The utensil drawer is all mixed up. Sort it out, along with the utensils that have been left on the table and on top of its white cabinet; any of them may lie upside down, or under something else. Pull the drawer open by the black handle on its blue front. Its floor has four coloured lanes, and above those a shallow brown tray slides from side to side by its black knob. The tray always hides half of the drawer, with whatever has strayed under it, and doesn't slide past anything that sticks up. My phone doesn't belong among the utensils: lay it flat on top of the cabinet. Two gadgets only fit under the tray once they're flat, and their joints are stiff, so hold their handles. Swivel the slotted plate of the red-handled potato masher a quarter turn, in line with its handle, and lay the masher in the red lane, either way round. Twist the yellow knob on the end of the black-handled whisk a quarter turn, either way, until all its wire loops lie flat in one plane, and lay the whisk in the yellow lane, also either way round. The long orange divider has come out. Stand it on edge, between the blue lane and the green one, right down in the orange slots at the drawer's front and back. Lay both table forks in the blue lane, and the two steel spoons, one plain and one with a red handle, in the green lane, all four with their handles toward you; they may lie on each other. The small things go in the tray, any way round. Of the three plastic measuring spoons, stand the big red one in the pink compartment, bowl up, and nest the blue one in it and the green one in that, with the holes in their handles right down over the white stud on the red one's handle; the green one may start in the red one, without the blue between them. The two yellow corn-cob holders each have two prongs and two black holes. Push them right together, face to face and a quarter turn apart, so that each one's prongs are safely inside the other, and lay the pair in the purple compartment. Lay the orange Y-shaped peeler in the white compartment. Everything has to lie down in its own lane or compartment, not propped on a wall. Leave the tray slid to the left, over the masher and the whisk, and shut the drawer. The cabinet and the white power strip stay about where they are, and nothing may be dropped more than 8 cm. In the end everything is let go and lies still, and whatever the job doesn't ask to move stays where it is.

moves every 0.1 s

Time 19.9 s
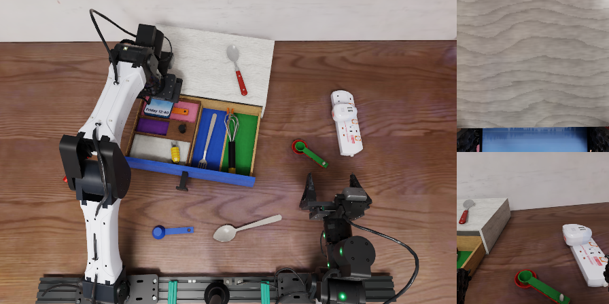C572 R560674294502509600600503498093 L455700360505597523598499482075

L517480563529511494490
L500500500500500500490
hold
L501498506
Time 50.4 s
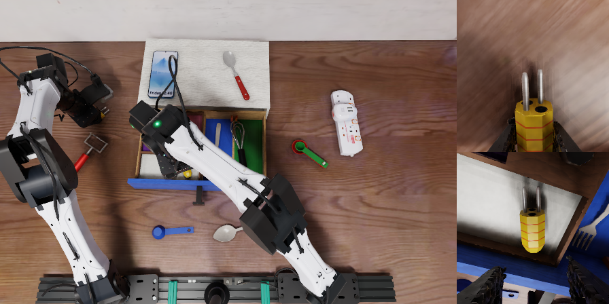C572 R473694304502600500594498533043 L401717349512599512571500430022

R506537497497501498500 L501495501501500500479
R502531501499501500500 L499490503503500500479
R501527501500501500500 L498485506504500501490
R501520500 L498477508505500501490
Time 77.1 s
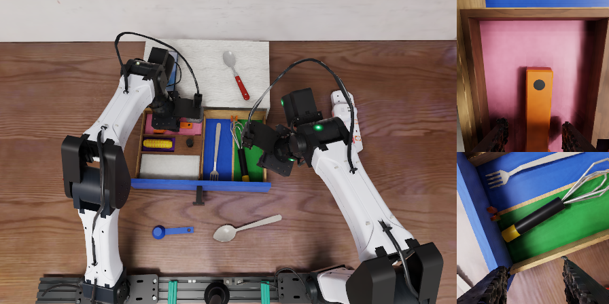C572 R521683307461591514535501594037 L464707339517599499496499400037

L502500497
L502498498
L502498498
L502498498501500500463
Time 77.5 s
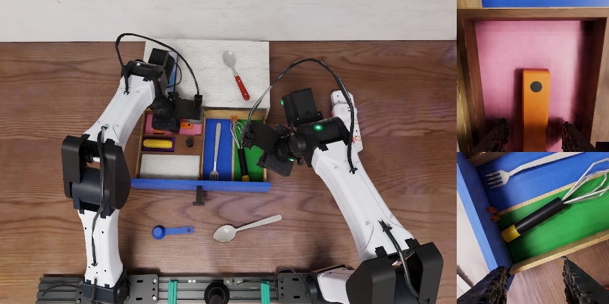C572 R521683307461591514535501594037 L464707339517599499496499400026

L502498498500500500463
L501496502501500499485
L500494503502500499486
L502482508505500499486
L503470513508500498490
L502457510508500498490
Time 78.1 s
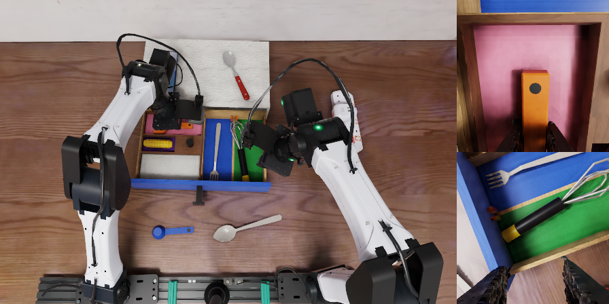C572 R521683307461591514535501594037 L465706339517599499496500400015

L501444506508500498490
L498443488505500499490
L497447473502499499490
L496461457
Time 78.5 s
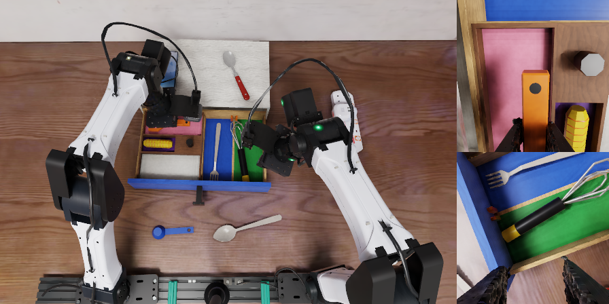C572 R521683307461591514535501594037 L464692332517599500496501400015

L496475447
L496491443501498499490
L497500444
L497514455499498500490
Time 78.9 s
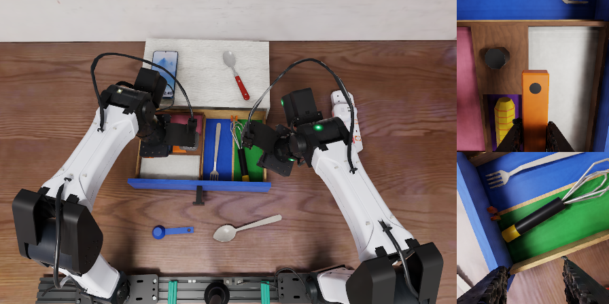C572 R521683307461591514535501594037 L463690313517599500497501400015

L497524467496498501490
L499522486498498500490
L500515496501498500490
L501503503503498499490
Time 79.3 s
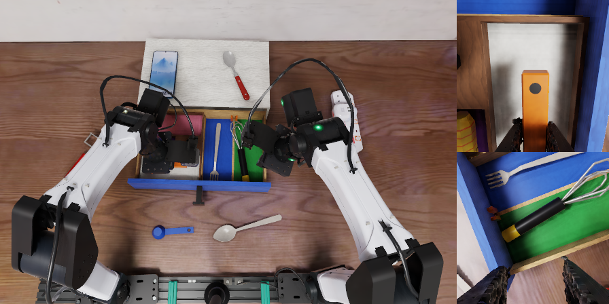C572 R521683307461591514535501594037 L463698307517599498498498400015

L500497502
L499494502
L500494503
L500494503
L500494503
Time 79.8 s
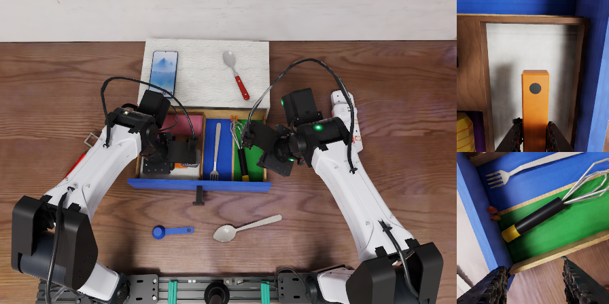C572 R521683307461591514535501594037 L463699306517599498499498400015

L500495503
L500496503
L499498502
L499498502
L499498502
L500499502
L500499502
L500499502
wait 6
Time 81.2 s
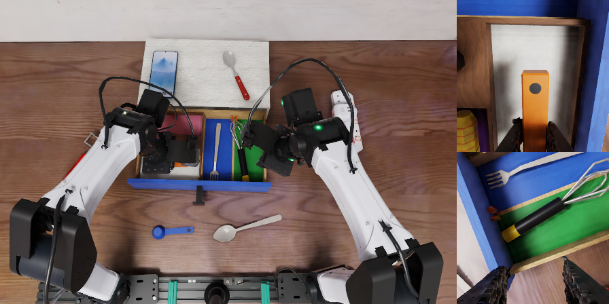C572 R521683307461591514535501594037 L463697307517599500499500400015

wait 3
L500507497498501500490
L500514494496501500490
L501521494496501500490
L501527493496501500490
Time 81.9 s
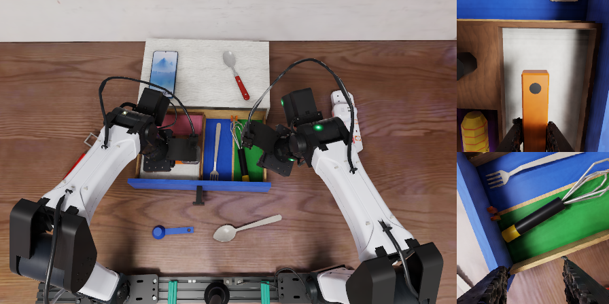C572 R521683307461591514535501594037 L464698309518598504499504400015

L500530491495501500490
L499530490494500500490
L499526490494500500490
L499522489494501501490
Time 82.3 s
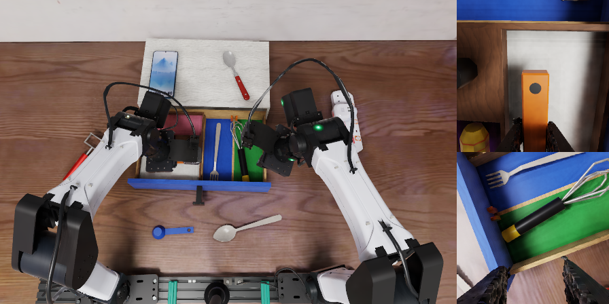C572 R521683307461591514535501594037 L464701310519598506499506400015

L499519488494501501490
L498518488494500501490
L498518487493500501490
L498517487493500501490
